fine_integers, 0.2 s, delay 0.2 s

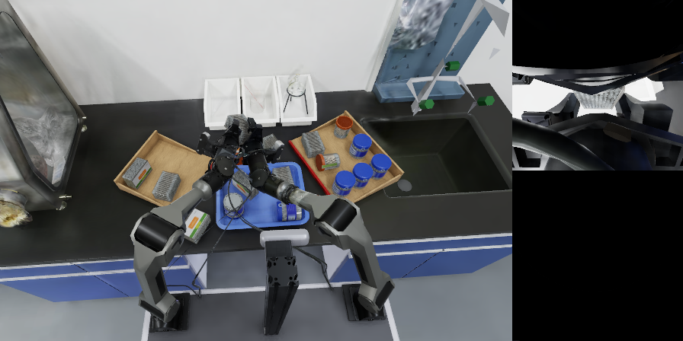R 510 40 240, 98 18 -11, 16 -32 94, 72. L 506 87 254, 96 -15 -24, -18 34 -92, 45. Camera -174 33 1032, 55 -2 -83, -5 -100 -1
50956,3958,23974,14805,12589,15156,7211,50568,8721,25356,-10118,16468,-9753,4533

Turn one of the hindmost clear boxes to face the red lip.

51269,3834,23613,15075,12645,15143,3254,50574,8727,25360,-10116,16468,-9751,2830
